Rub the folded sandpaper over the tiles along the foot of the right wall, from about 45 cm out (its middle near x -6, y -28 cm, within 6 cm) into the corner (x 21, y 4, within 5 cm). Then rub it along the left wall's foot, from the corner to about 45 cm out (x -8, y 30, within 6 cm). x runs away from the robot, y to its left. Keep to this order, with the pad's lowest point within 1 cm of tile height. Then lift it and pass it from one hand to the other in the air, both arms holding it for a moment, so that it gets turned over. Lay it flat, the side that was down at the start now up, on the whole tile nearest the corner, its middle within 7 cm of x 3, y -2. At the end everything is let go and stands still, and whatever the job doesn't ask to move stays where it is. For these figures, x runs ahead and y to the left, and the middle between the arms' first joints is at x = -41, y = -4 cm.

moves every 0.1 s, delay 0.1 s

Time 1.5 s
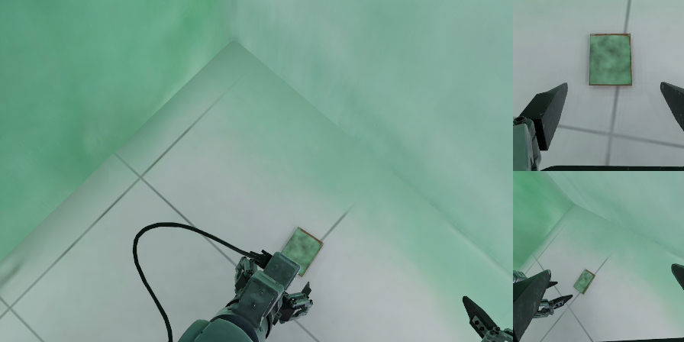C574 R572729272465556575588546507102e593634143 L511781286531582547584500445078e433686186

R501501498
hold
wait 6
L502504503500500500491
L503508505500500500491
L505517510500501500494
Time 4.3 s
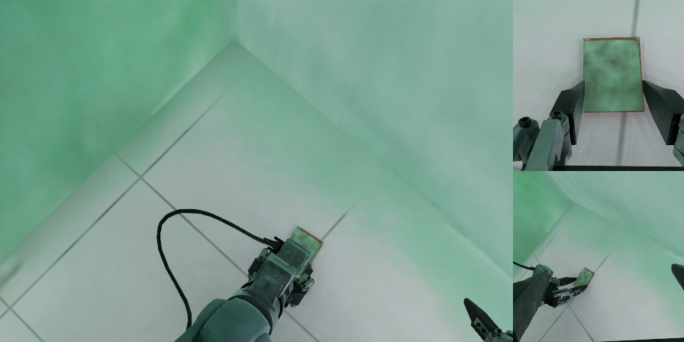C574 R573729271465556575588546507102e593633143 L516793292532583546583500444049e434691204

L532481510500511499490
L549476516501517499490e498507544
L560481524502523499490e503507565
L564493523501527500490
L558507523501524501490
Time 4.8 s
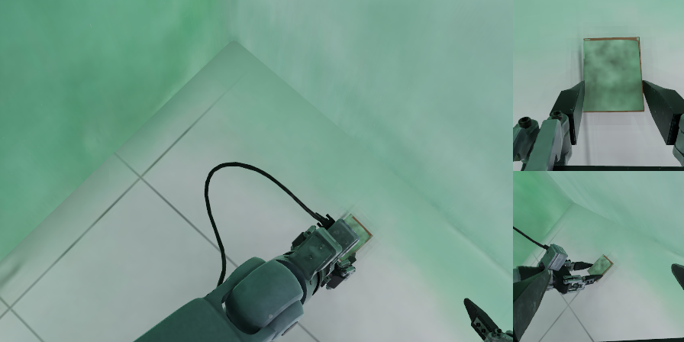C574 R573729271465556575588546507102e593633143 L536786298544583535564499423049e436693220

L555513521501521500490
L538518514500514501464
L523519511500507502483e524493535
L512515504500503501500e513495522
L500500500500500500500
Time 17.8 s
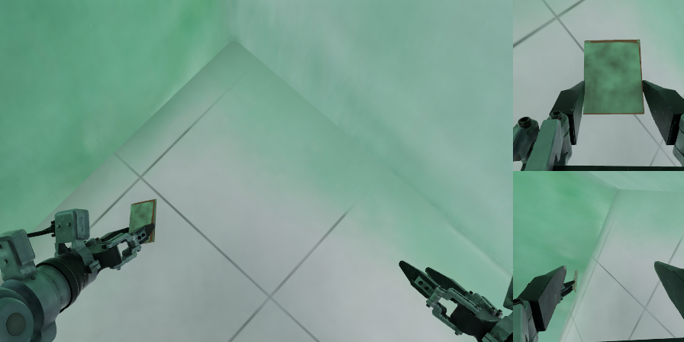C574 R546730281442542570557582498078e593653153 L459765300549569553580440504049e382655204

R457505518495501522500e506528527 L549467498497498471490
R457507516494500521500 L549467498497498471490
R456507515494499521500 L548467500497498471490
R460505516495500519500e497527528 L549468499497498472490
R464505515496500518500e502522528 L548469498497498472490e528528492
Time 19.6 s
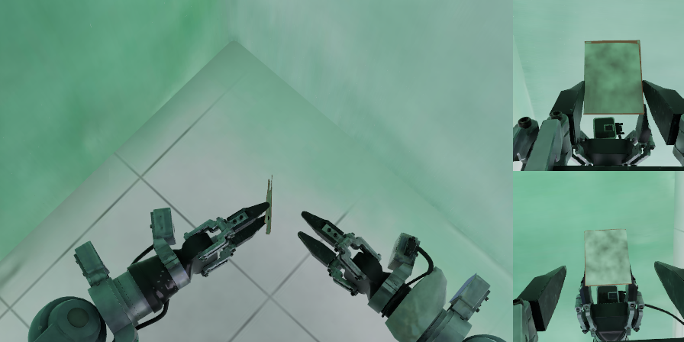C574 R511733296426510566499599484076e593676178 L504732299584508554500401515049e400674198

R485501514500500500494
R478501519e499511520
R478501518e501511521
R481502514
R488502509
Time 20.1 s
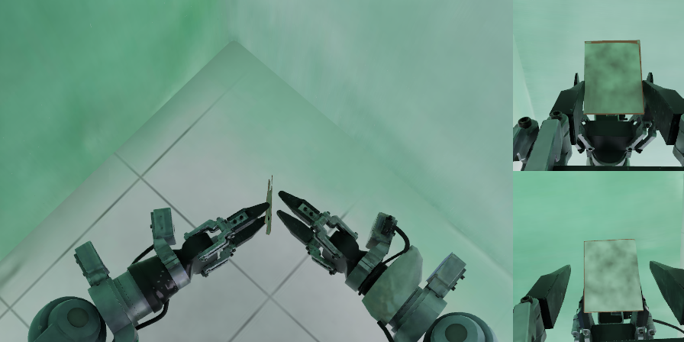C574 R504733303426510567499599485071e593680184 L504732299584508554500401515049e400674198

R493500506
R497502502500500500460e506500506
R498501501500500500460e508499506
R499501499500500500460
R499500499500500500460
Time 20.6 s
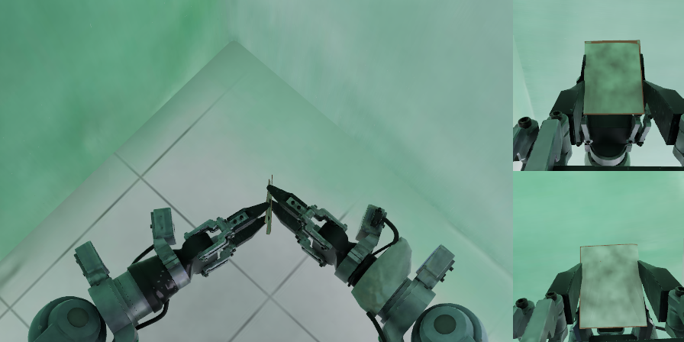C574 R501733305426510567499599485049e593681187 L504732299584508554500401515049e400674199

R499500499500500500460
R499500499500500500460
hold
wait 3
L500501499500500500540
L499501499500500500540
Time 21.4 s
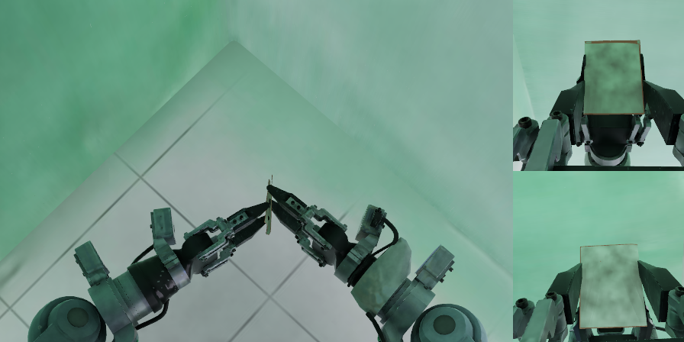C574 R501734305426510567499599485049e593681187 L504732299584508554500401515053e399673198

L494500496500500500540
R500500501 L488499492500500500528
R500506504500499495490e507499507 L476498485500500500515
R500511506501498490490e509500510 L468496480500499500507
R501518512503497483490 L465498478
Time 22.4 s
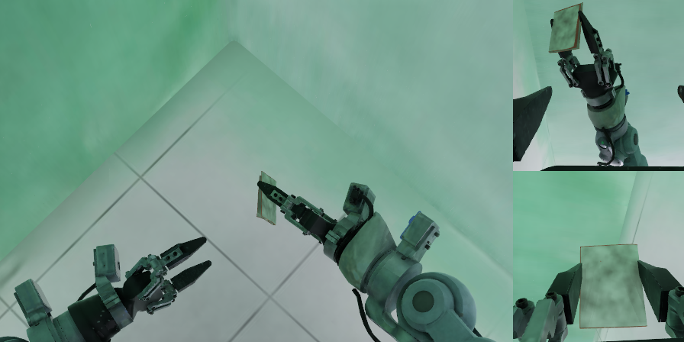C574 R501753313435543562549587492049e594684197 L486731286584508554500401515101e389661193

R497531521505495471490 L498499501e496498505
R498534521505495470490 L498499502e496498506
R499535520505495470490e476513528
R499535520504495471490e473513530
R499537519503496471490
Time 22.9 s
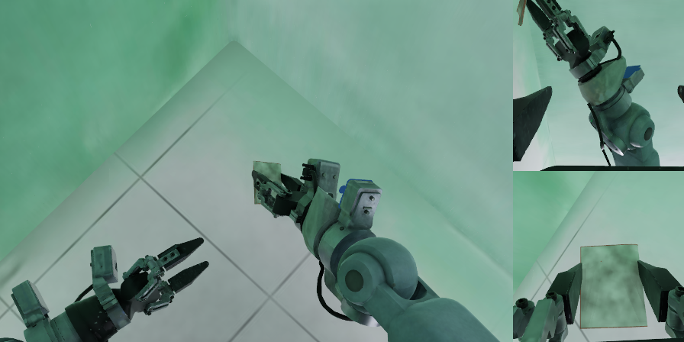C574 R502774323464569562590543505049e585690213 L485731286584508554500401515101e388660194

R500537520504495471490
R498535516503495475490
R501534513502497479490
R502527510501498487490
R503521507500499493490e492499523
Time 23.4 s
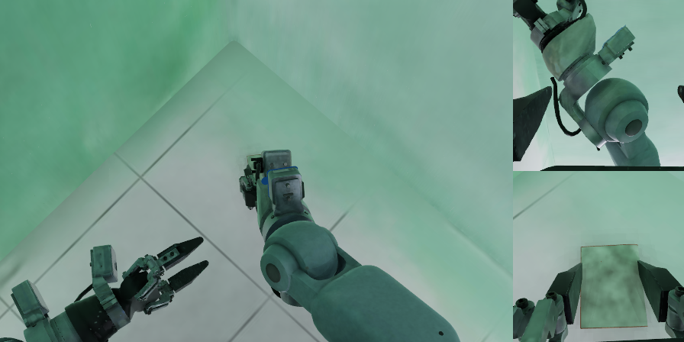C574 R501789331488575565599504513049e572694226 L485730286584508554500401515101e388660194

R505514506500500496490e500498519
R503507505
R503503503
R502501502
R501500502
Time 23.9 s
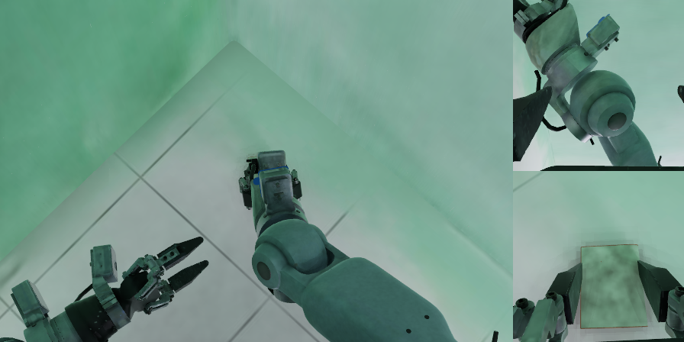C574 R502793332491576564599501513049e570693231 L485730286584508554500401515101e388660194

R501500502
R501499502
R501499502
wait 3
R500500500500500500540
R500500500500500500540
R501493497500500500540
R502486493500500500529
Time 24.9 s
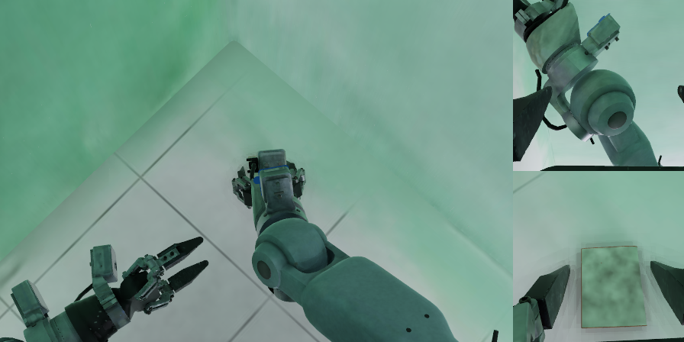C574 R503792333491576565599500513086e572693231 L485730286584508554500401515101e388660194

R502475485500500500516e521497492
R502466479500500500508e526496488
R498461479
R496462479
R498472485
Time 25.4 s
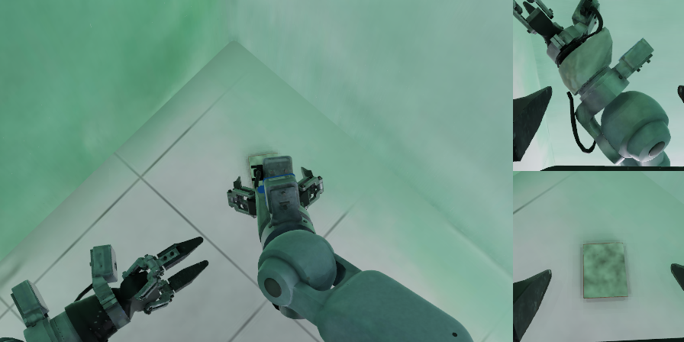C574 R504777324492576565599499513101e580692226 L485730286584508554500401515101e388660194

R499482490
R500492495
R501498497e505498502
R502500498e504499503
hold
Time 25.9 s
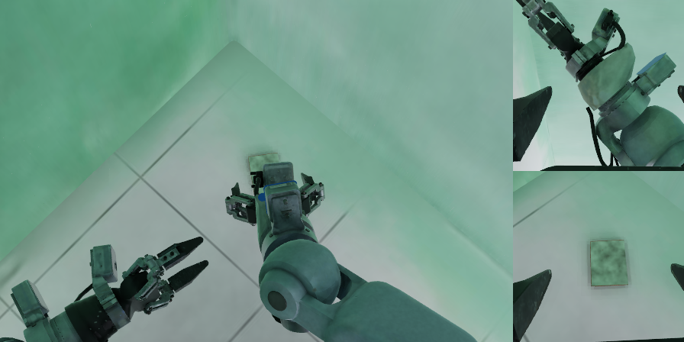C574 R504773321491576564599500513101e583691224 L485730286584508554500401515101e388660194

hold
hold
hold
hold
hold
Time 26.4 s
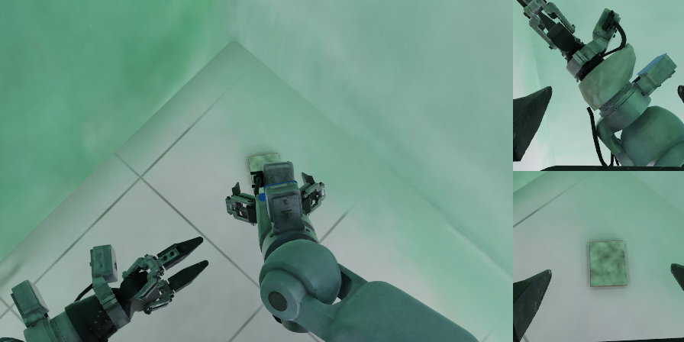C574 R504772321491576565599500513101e583691224 L485730286584508554500401515101e388660194

hold
hold
hold
hold
hold
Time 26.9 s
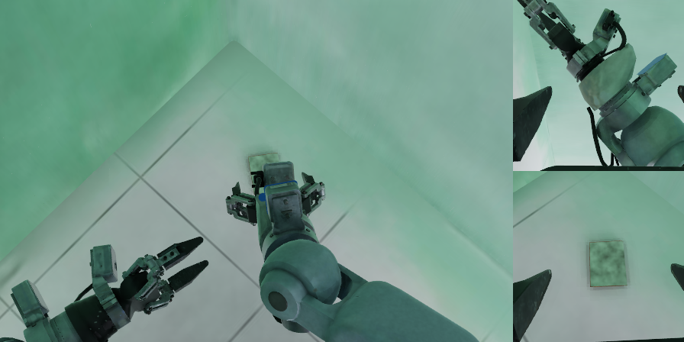C574 R504772321491576565599500513101e583691224 L485730286584508554500401515101e388660194

hold
hold
hold
hold
hold
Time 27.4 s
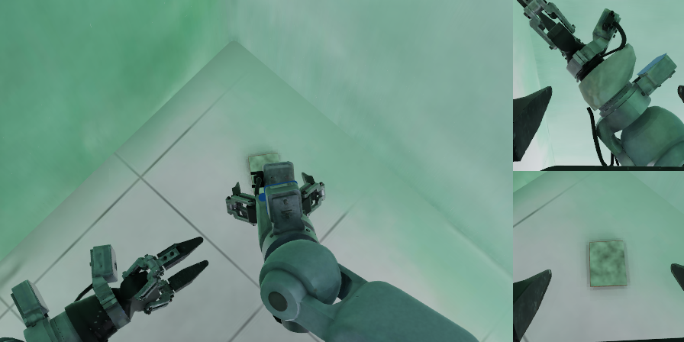C574 R504772321491576565599500513101e583691224 L485730286584508554500401515101e388660194

done
